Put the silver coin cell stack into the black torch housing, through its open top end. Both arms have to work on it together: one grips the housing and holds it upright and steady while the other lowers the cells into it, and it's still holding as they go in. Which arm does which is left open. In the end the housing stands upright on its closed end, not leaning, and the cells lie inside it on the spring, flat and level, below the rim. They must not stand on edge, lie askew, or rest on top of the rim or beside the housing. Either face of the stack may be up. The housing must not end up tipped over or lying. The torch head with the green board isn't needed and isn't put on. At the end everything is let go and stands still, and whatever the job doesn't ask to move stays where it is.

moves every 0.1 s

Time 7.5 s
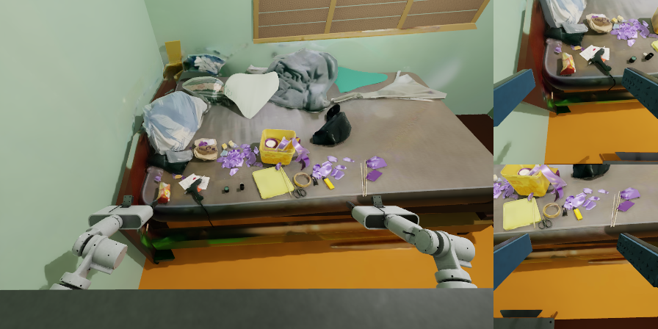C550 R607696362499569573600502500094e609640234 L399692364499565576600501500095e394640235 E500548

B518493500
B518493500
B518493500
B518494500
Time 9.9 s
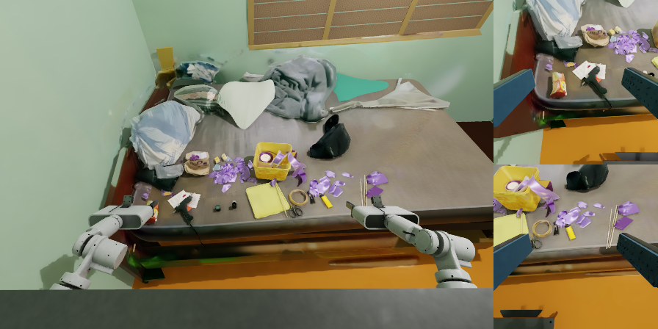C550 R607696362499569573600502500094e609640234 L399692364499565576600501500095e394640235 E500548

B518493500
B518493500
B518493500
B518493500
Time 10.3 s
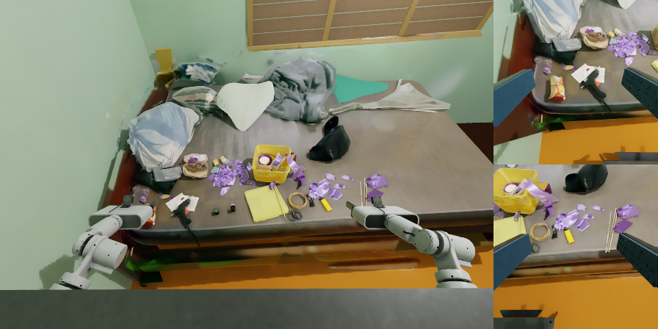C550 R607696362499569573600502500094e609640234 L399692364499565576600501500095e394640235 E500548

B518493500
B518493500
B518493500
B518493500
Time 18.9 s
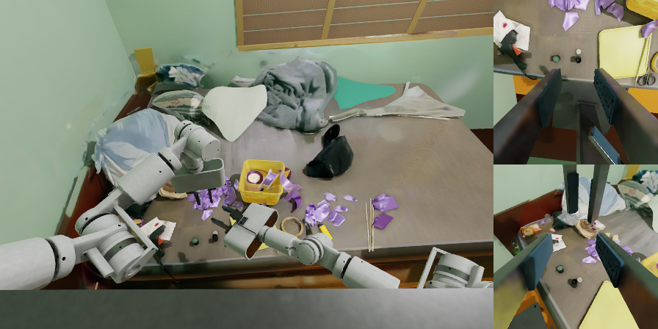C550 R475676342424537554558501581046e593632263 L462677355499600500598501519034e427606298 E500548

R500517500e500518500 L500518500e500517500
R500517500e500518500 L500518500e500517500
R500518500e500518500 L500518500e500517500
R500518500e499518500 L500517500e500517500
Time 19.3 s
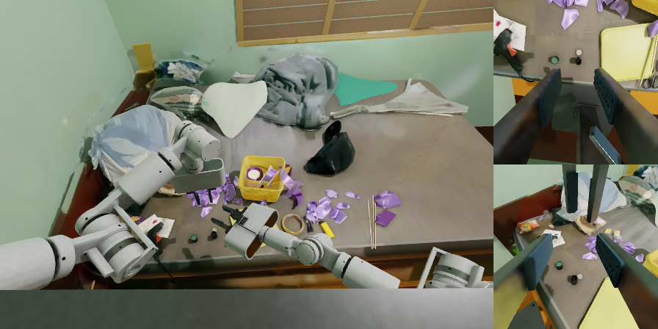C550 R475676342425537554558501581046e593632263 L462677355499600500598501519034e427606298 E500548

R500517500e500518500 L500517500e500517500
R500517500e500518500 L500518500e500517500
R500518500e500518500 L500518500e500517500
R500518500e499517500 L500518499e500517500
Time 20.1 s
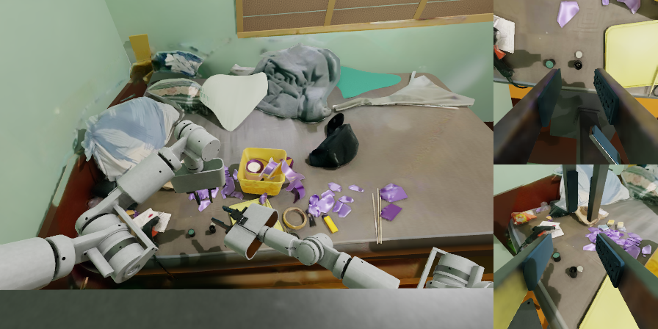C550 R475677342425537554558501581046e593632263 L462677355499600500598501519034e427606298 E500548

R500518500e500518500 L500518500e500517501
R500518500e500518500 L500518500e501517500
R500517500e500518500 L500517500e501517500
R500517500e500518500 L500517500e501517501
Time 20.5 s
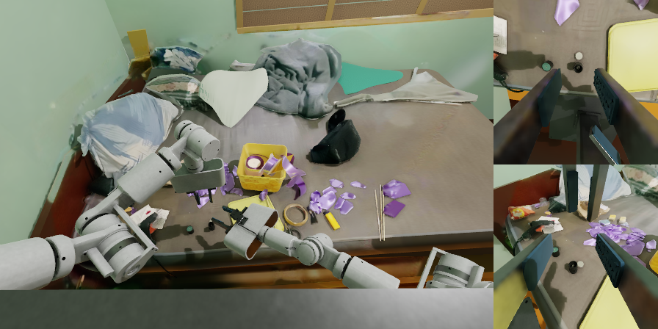C550 R475677342425537554558500581046e593632263 L462677355499600500598501519034e427606298 E500548

R500518500e500518500 L500518500e500517501
R500518500e499518500 L500518500e500517500
R500518500e500518500 L500518500e501517500
R500517500e500518500 L500518500e500517500
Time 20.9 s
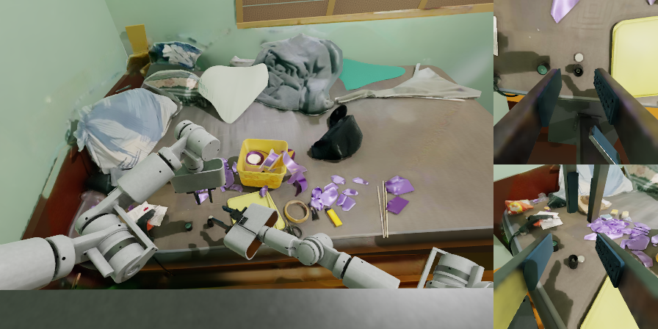C550 R475676342425537554558501581046e593632263 L462677355499600500598501519034e427606298 E500548

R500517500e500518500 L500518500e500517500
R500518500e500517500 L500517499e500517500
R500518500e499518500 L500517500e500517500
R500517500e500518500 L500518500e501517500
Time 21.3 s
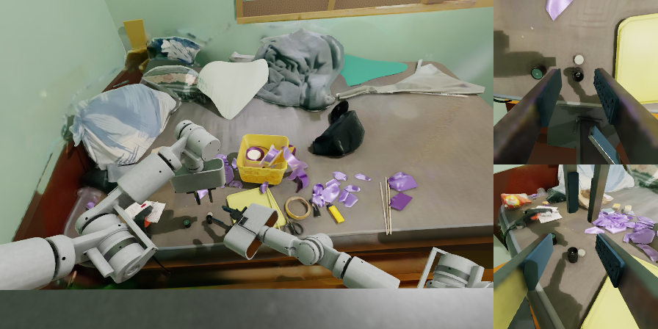C550 R475676342424537554558501581046e593632263 L462677355499600500598501519034e427606298 E500548

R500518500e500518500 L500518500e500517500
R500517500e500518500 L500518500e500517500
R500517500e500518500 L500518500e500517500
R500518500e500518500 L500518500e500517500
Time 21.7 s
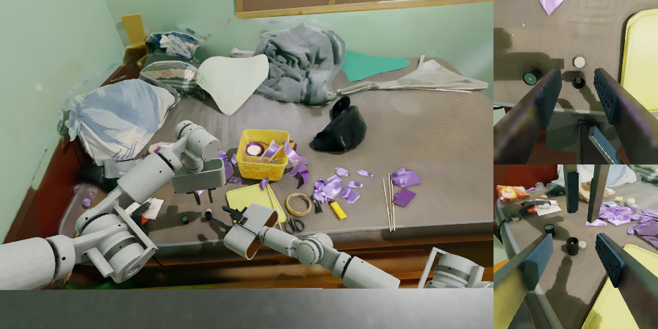C550 R475676342424537554558501581046e593632263 L462677355499600500598501519034e427605298 E500548

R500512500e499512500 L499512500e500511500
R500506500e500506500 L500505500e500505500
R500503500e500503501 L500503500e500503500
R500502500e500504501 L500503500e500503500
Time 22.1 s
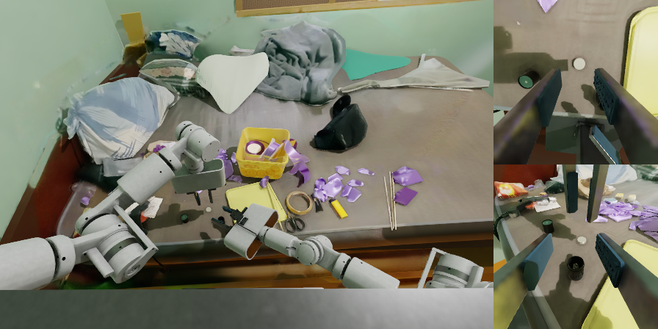C550 R475677342425537554558501581046e593633263 L462678355499600500598501519034e427606298 E500548

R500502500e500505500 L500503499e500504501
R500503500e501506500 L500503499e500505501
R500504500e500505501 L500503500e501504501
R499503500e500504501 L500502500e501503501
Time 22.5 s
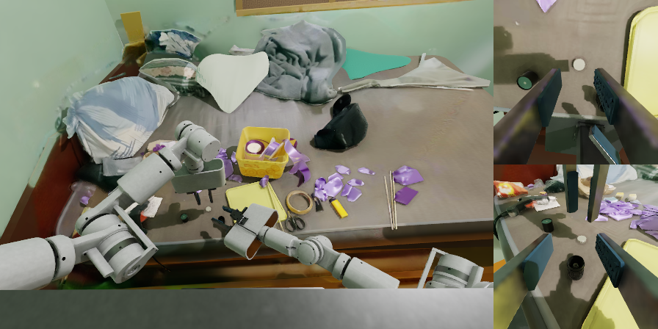C550 R475677342425537554558501581046e593633263 L462678355499600500598501519034e427606298 E500548

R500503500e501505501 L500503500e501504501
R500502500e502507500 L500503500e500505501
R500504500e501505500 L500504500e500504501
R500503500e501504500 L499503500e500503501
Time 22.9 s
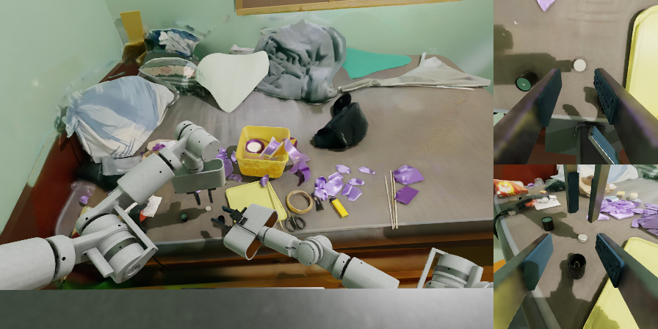C550 R475677342424537554558501581046e593632263 L462678355499600500598501519034e427606298 E500548

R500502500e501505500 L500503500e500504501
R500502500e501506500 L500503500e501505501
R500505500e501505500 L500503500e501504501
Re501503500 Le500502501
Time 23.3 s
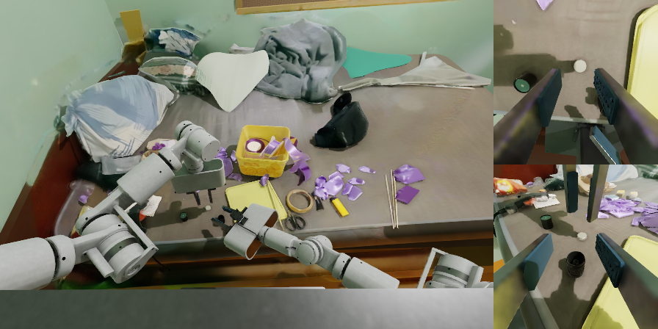C550 R475677342425537554558500581046e593633263 L462678355499600500598501519034e427606298 E500548

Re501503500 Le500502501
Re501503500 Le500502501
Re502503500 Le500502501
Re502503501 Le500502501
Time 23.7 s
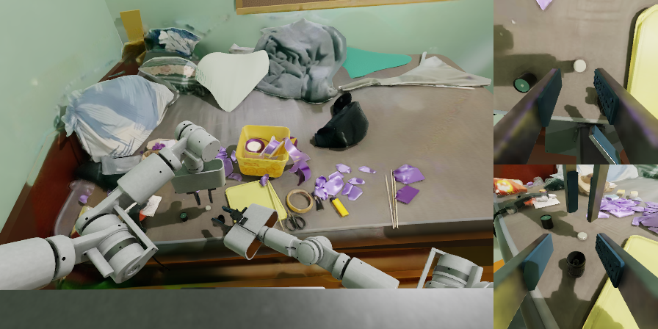C550 R475677342424537554558501581046e592632263 L462678355499600500598501519034e428606298 E500548

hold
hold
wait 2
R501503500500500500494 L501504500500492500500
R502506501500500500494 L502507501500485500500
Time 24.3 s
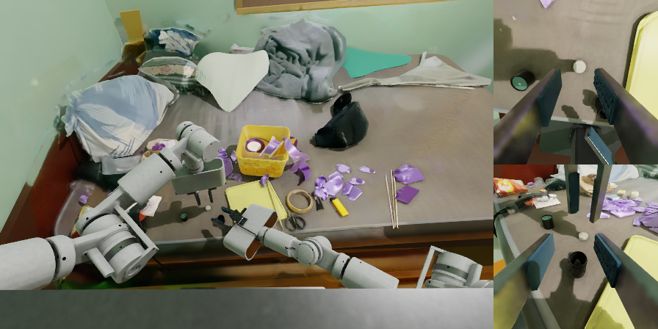C550 R474677342424537554558501581042e593632265 L462679356499600500596501527034e428606298 E500548

R501509501 L502511501500478500500
R500512500 L502514500500471500500e496499503
R501513501 L501514500500471500500e494499504
R500513502 L499514500500473500500
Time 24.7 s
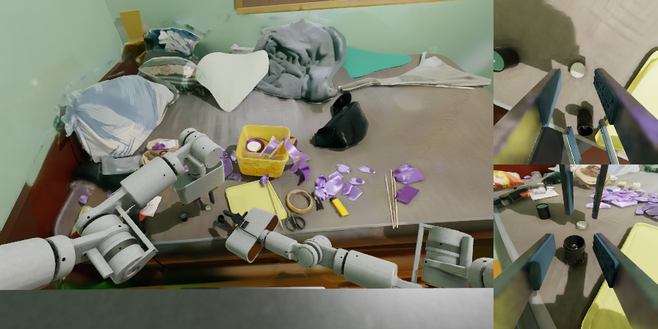C550 R475684342425538554559502581041e595627274 L463684356499600500576501565034e428606298 E500548

R500510501 L500511500500480500500
R500507501 L501508500500486500500
R500506500 L500505500500490500500e493498505
R499503500 L500503500500493500500e489497507
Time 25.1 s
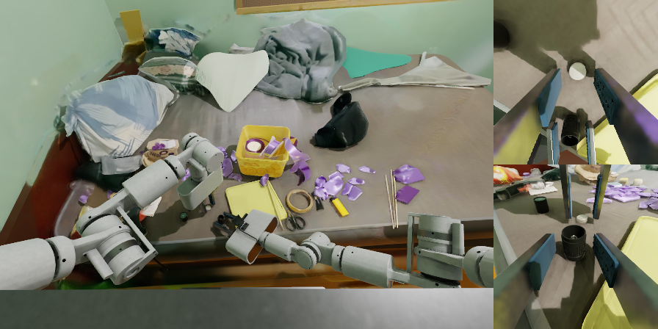C550 R475686343425538554558501581041e593624279 L464687355499600500562501579034e428606298 E500548

R499502500 L499503501500496500500
R500502500 L500502501500497500500
hold
Le496499503
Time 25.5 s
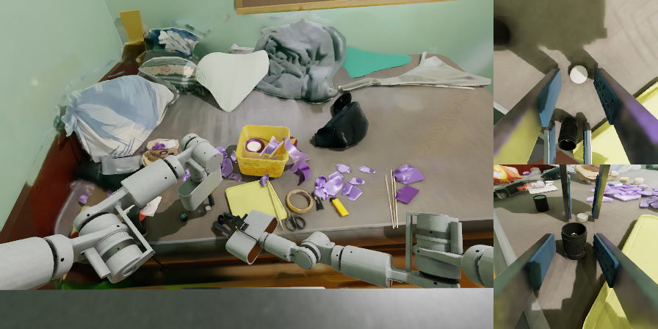C550 R475687343424538554558501581041e593623279 L463688355499600500558501582034e426605299 E500548

Le496499503
hold
hold
hold
L499502501
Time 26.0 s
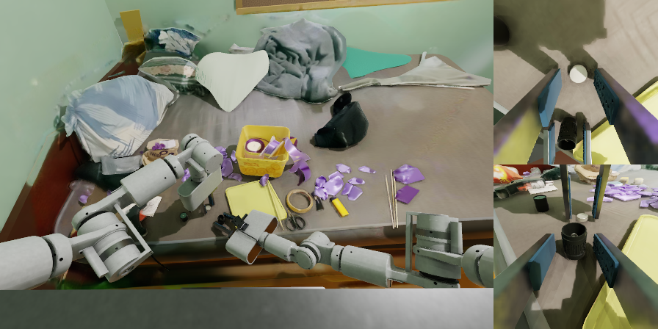C550 R475687343424538554558501581041e593623279 L463688355499600500558501582034e426605299 E500548

L499504502
L500504501
L500503500
Le493497505
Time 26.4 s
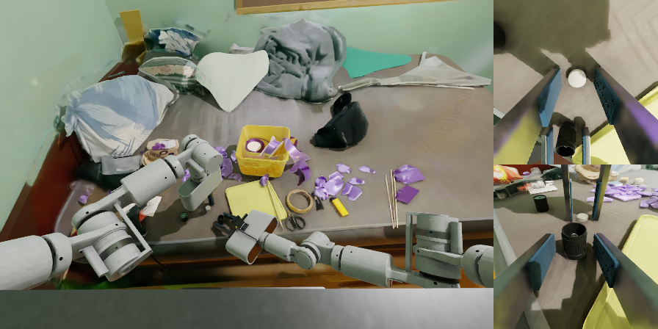C550 R475687343424538554558501581041e593623279 L463690356499600500557501582034e425604300 E500548

Le493496506
hold
hold
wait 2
R500500500500500500495 L500500500500500500495
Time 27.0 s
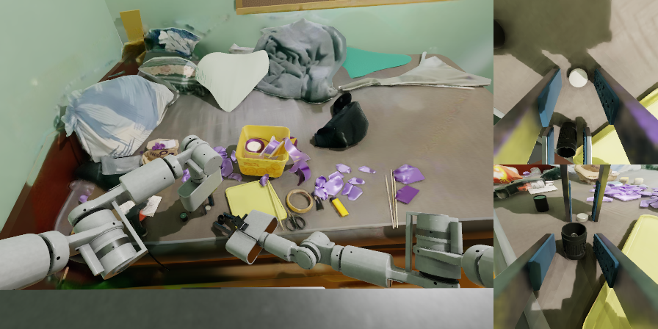C550 R475687343424538554558501581041e593623279 L463690356499600500558501582034e424604301 E500548

R500500500500500500495 L500500501500500500495
R500501500500500500495 L500500500500500500495
R500501500501500500495 L500500500500500500495
R500500500500500500495 L501501500500500500495
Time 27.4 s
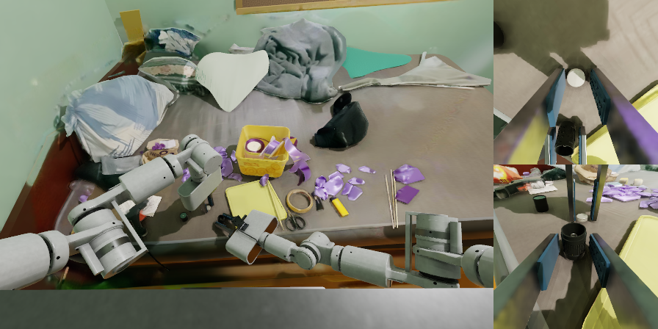C550 R475687343425537554558501581031e592623279 L463690356499600500558501582025e424603301 E500548

R500500500500500500495 L501500500500500500495
R501501500500500499495 L500500500500500500495
R500501500500500499495 L500501500500500500495
R500501500500500500495 L500501500500500500495
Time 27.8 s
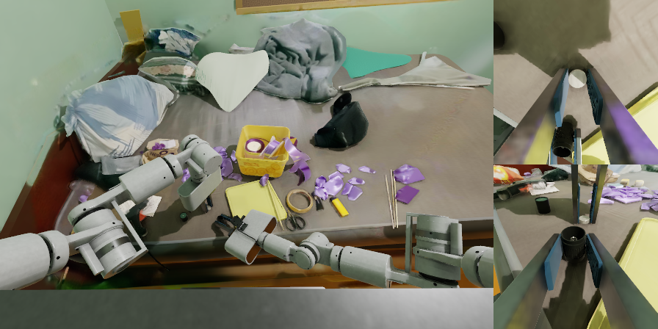C550 R474686342424537554558500581024e592624279 L463690356499600500557501582019e424603301 E500548

R500500500500500500495 L500500500500500500495
R500501500500500500495 L500500500500500500495
R500501500500500500495 L500500500500500500495
R500500500500500500507 L500501500500500500507
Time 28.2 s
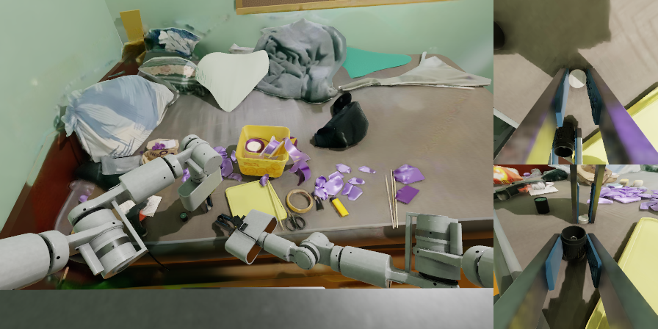C550 R475686343424537554558500581023e592624279 L463690356499600500557501582018e424603301 E500548

hold
hold
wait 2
L500493499
L501487499
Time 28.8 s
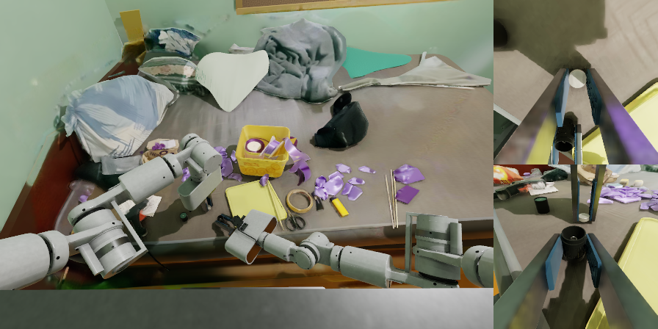C550 R475686343424537554558500581023e592624279 L463688356499600500557501582018e423603301 E500548

L502481497
L504475495
L510472489e493496505
L515470483e494495505
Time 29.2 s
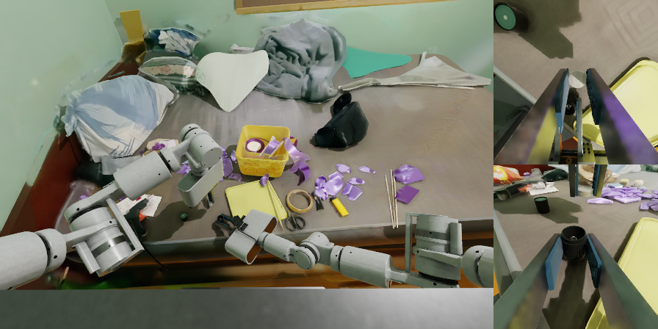C550 R475686343424537554558500581023e592624279 L467676352499600500557500582018e422603302 E500548

L520478478
L524489474
L520503479
L513515485
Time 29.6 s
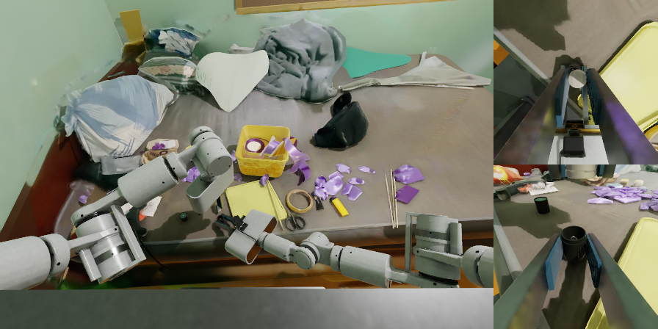C550 R475686343424537554558500581023e592624279 L475672344499600501558500582018e425604300 E500548

L506516492
L502514497
L500510500e497500501
L500507500e497499502
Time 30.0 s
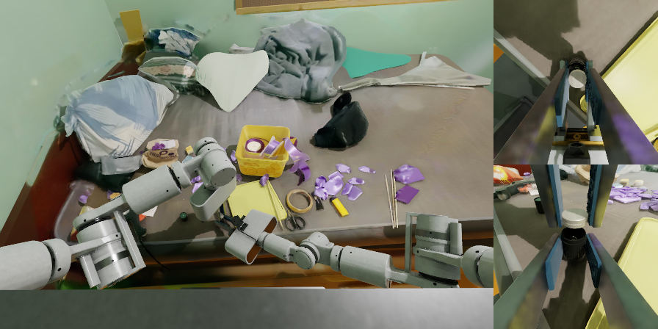C550 R475686342424537554558500581023e592624279 L476679341499600500558500582018e425607299 E500548

L500503500
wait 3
L498502501
L497504502
L498505501
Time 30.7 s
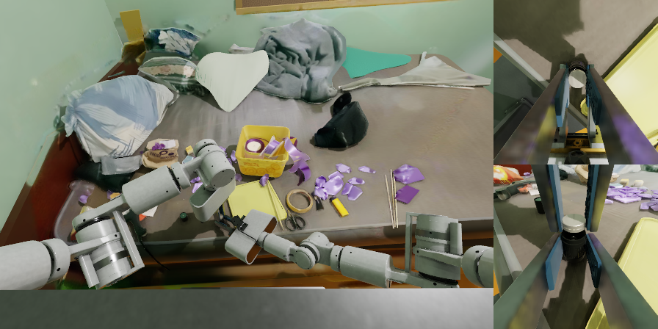C550 R475686342424537554558500581023e592624279 L476680342499600500557501582018e425607299 E500548

L500505500
L500503500
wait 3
L500501499
L501501498
hold
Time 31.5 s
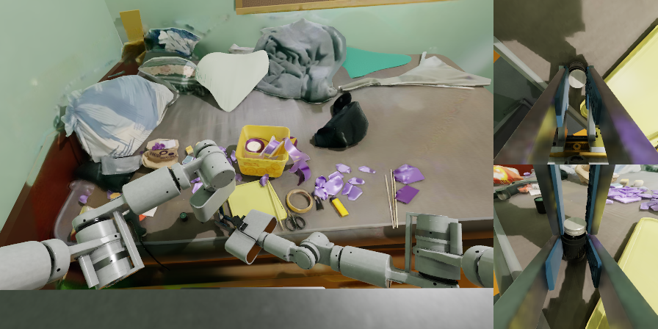C550 R475686342424537554558500581023e592624279 L476681342499600500557500582018e425607299 E500548

hold
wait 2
L500501499
L499502498
hold
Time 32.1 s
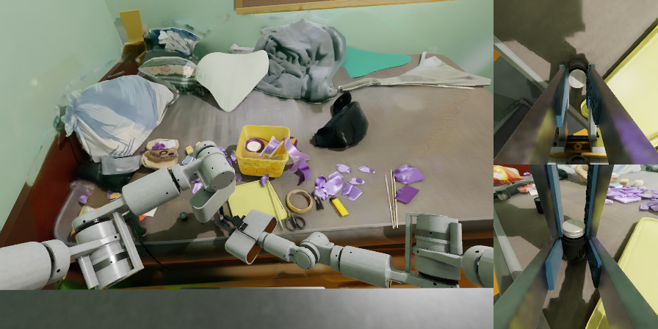C550 R475686342424537554558500581023e592624279 L476681342499600500557500582018e424607298 E500548

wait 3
L500501501
L500502501
L500503500
L500503500
